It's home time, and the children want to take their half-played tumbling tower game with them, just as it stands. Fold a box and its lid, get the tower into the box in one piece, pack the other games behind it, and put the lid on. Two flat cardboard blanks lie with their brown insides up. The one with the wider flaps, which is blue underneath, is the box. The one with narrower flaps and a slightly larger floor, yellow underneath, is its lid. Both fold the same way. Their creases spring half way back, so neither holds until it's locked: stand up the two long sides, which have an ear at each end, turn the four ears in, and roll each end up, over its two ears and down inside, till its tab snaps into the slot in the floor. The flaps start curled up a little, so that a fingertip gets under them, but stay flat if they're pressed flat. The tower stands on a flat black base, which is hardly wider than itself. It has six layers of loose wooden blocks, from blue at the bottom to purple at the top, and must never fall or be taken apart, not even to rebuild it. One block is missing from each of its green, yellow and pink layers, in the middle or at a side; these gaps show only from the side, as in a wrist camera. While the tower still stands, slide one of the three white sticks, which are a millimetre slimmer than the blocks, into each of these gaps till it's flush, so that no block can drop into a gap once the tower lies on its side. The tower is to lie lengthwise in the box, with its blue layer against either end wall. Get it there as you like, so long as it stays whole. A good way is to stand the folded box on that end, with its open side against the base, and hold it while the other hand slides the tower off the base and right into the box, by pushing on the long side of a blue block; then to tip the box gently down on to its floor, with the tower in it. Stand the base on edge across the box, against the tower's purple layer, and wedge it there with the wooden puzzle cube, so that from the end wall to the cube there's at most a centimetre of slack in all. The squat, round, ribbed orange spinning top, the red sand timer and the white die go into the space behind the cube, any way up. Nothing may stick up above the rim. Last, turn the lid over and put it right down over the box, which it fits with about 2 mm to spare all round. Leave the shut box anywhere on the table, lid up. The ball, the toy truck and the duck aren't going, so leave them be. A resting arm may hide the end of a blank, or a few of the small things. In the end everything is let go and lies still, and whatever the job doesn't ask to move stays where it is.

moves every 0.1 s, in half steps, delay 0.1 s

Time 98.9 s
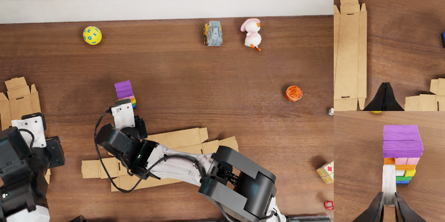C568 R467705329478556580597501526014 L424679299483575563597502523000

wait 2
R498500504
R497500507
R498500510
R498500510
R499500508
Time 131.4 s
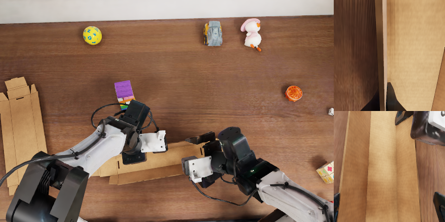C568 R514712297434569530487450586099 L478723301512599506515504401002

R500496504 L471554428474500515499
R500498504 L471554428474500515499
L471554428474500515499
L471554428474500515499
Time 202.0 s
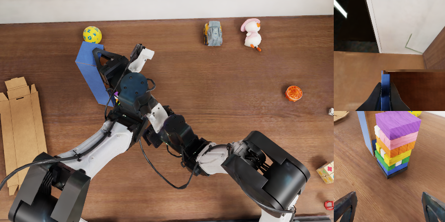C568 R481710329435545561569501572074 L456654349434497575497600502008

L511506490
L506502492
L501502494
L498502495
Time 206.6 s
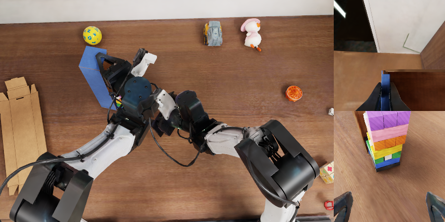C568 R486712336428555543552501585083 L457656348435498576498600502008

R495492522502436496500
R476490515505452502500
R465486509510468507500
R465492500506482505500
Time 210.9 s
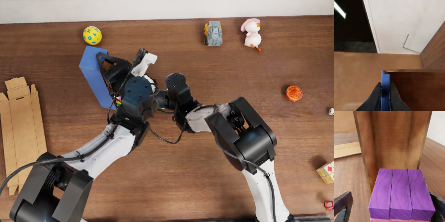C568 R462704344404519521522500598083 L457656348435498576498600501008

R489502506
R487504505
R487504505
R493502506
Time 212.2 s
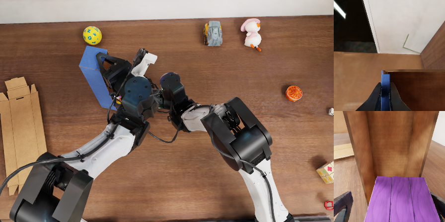C568 R459704345404520522523500597083 L457656348435498576498600501008

R500500500499500502495
R502500501499500502495
R500500500500500500495
R500496500500500500495
R500496500502500501495
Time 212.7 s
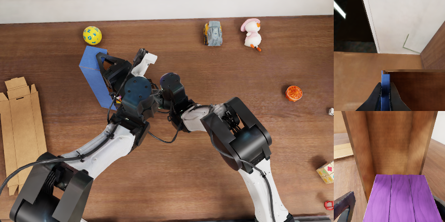C568 R459705345405520522523501597077 L457656348435498576498600501008

R500496500502500501495
R500496500502500501495
R500496500502500501495
R500496500500500500495
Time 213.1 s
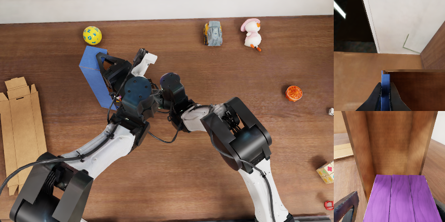C568 R459705345405520522523501597068 L457656348435498576498600501008

R500498500500500500495
R500498500500500500495
R500498500500500500495
R500498500500500500495
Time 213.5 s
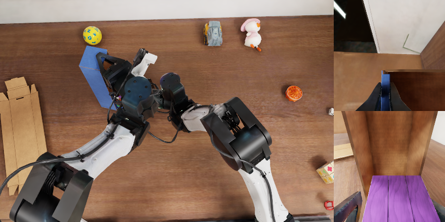C568 R459705345405520522523501597062 L457656348435498576498600501008

R501498498500498500495
R501498498500498500495
R501498498500498500495
hold
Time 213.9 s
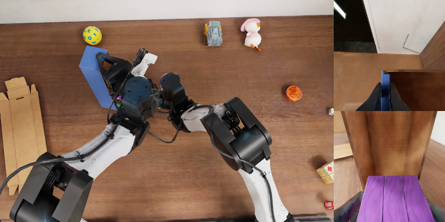C568 R459705345405520523523501597055 L457656348435498576498600501008

hold
hold
hold
R500498500500500500523
R500496500502500501523
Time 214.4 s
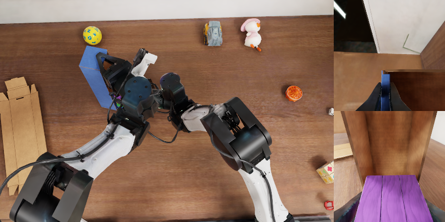C568 R459705345405520523523501597064 L457656348435498576498600501008

R500496500502500501512
hold
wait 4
R522496499
R543496497
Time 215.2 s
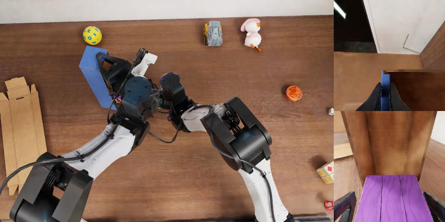C568 R459705345405520523523501597076 L457656348435498576498600501008

R560500487
R573498489501500498500
R571496488500500491500
R563498486499498488500
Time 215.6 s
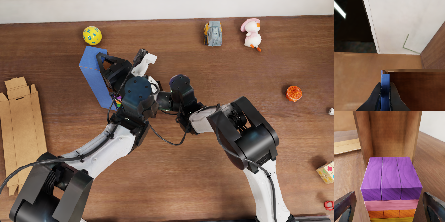C568 R467706344405521523524502597076 L457656348435498576498600501008

R544496489500498489500
R537508490499498482500
R533520490496498474500
R528512495501500478500
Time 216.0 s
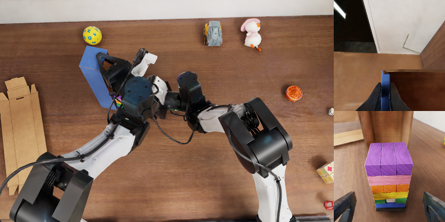C568 R474708342407531521523504597076 L457656348435498576498600501008

R525502502506500481500
R523502508507502479500
R520502513507504479500
R514490522511504485500
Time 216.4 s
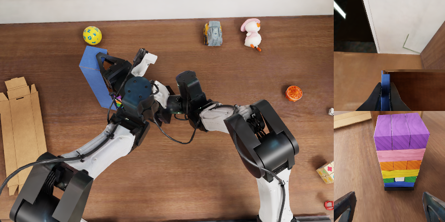C568 R477714338412546516521506597076 L457656348435498576498600501008

R512488523511504485500
R512490518507504484500
R512494516506504481500
R508488517508502486500
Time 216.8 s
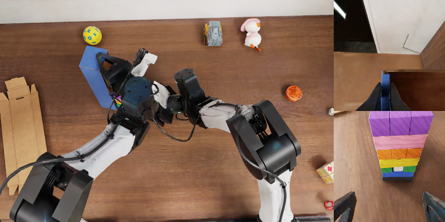C568 R479716338417553516522506597076 L457656348435498576498600501008

R504482519510502491500
R503480519511502496500
R502480516509502500500
R503480512506502501500
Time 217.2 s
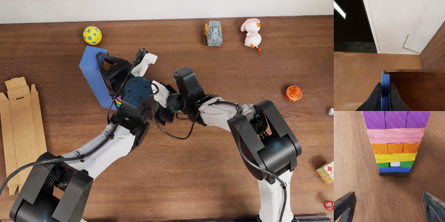C568 R480717339419557516522503597076 L457656348435498576498600501008

R503480512506502501500
R501482512506502501500
R501488507
hold
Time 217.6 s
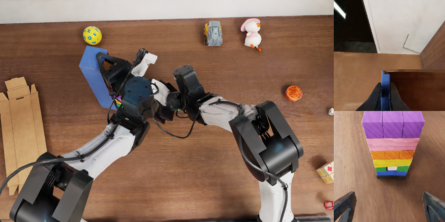C568 R480714340419556518522501597076 L457656348435498576498600501008

hold
R497512501498500499460
R494524499498500499460
R490532502498500499461
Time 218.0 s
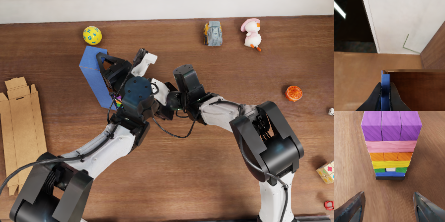C568 R480714341419556519523500597046 L457656348435498576498600501008

R490544502498502499479
R492548499495500498490
R490556493491500496500
R484552491491500496500
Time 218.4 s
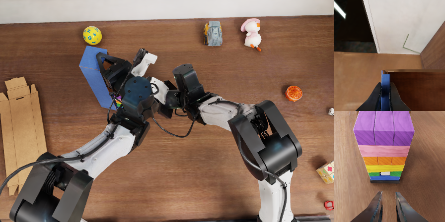C568 R479714343419554521523497597016 L457656348435498576498600501008

R482550492491500496500
R483546490490500498500
R483542490490500498500
R480542491490500498500
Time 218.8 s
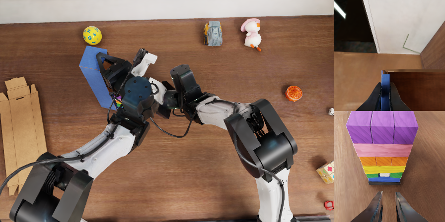C568 R477716343419555521523497597016 L457656348435498576498600501008

R477542492490500498500
R483542488490500498500
R490542487490500498500
R492542488491500496500
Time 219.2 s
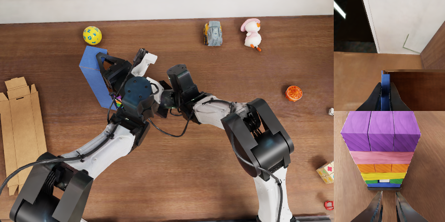C568 R475716344419554521523497597016 L457656348435498576498600501008

R493542486491500496500
R493542486491500496500
R493542486490500498500
R496536489490500498500
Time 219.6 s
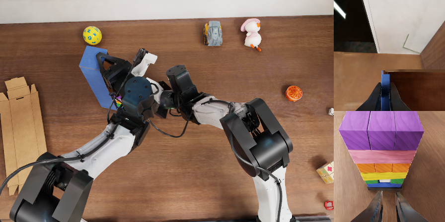C568 R475717344419555521524498597016 L457656348435498576498600501008

R499520493495500498500
R499506497
hold
hold
